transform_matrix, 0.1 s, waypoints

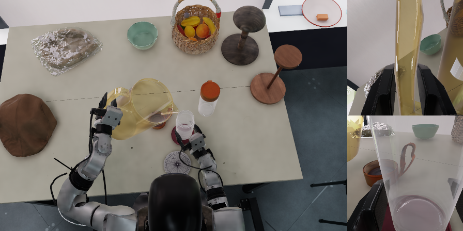R 345 -37 55, 88 48 -1, 48 -88 -1, 63. L 381 202 264, 100 -6 -7, -9 -83 -55, 21. Camera -3 -5 1077, 36 1 -93, -2 -100 -1
right matrix: 0.014 0.479 0.877 0.345 0.001 -0.878 0.480 -0.037 1.000 -0.006 -0.013 0.055; gripper: 0.063
left matrix: 0.028 -0.093 0.995 0.381 -0.551 -0.832 -0.062 0.202 0.834 -0.546 -0.074 0.264; gripper: 0.021

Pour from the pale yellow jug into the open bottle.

right matrix: 0.011 0.490 0.872 0.344 -0.005 -0.872 0.490 -0.037 1.000 -0.010 -0.008 0.056; gripper: 0.023
left matrix: -0.024 -0.136 0.990 0.381 -0.367 -0.921 -0.135 0.248 0.930 -0.366 -0.027 0.267; gripper: 0.000
